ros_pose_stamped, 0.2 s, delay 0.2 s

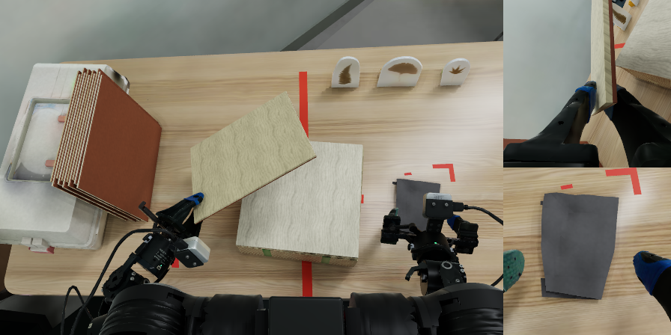R 250 -242 43, 74 -11 -67, -12 -99 3, 94. L 245 178 186, 83 -55 -11, -39 -43 -81, 5. Camera 1 5 928, 37 10 -92, 2 -99 -11
right_pose: {position: {x: 0.2495, y: -0.2417, z: 0.0435}, orientation: {x: 0.912, y: -0.048, z: 0.405, w: 0.037}}
right_gripper: {position: 0.0940}
left_pose: {position: {x: 0.2450, y: 0.1783, z: 0.1860}, orientation: {x: -0.535, y: 0.519, z: -0.655, w: 0.125}}
left_gripper: {position: 0.0050}

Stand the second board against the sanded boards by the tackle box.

right_gripper: {position: 0.0944}
left_pose: {position: {x: 0.2479, y: 0.2060, z: 0.2073}, orientation: {x: -0.639, y: 0.420, z: -0.638, w: 0.093}}
left_gripper: {position: 0.0000}
